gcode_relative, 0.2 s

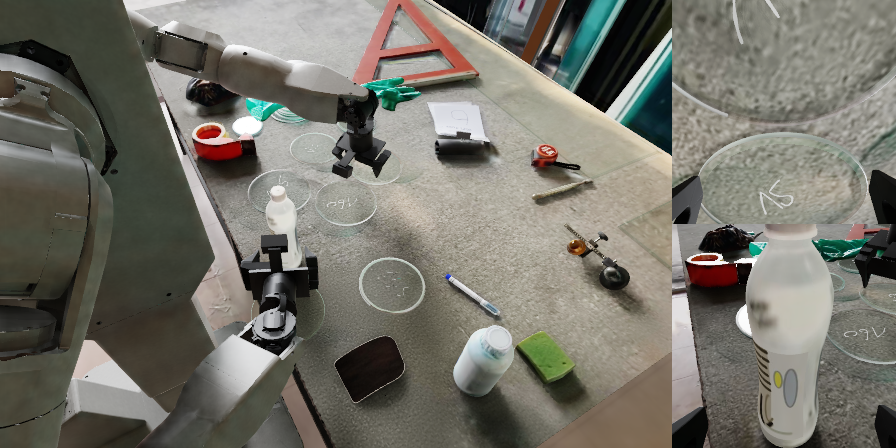R 260 -43 141, 39 88 -26, 91 -41 0, 89. L 576 180 58, 14 10 -98, -51 86 2, 89. Camera 118 -528 804, 31 57 -76, 88 -47 0

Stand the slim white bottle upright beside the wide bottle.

T1 G91 G1 X1.2 Y0.7 Z0.3 A0.4 B0.1 C-0.4 S89.4
T2 G91 G1 X-1.2 Y-0.4 Z-2.2
